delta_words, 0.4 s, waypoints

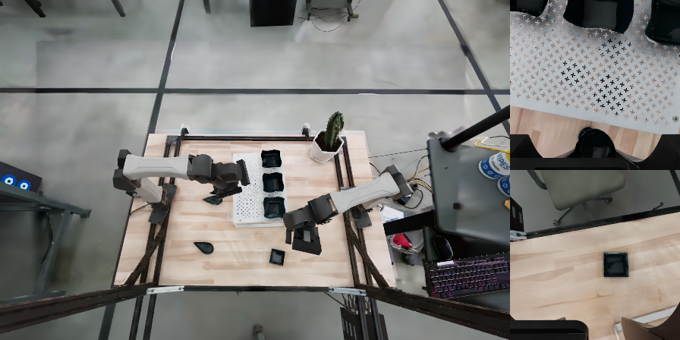R 177 907 97, -13 85 -51, -98 -3 20, 71. L -122 851 270, 33 94 9, 24 1 -97, 46. Camera 1051, 0 92 39, 100 0 0

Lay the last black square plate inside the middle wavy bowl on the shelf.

R left 65 down 57 near 37 tipright 1 open 3 L right 64 up 14 away 24 tipaway 1 cw 8 tipright 2 close 12
